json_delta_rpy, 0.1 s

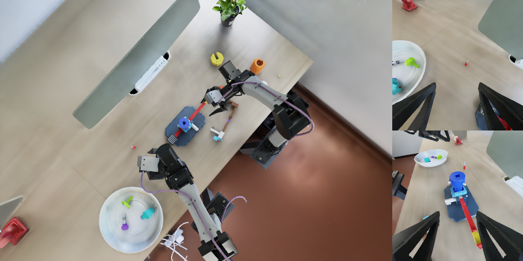R 338 -136 143, 23 84 -49, 96 -29 -5, 63. L 367 203 183, 62 40 -68, 58 -81 6, 71. Camera 240 50 1176, 7 -7 -100, -75 -66 0

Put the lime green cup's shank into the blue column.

{"right": {"position": {"x": 0.4, "y": 0.0, "z": 1.0}, "grip": 0.70}, "left": {"position": {"x": -1.1, "y": 13.7, "z": -1.0}, "rotation": {"roll": -1.6, "pitch": 1.8, "yaw": 3.0}}}
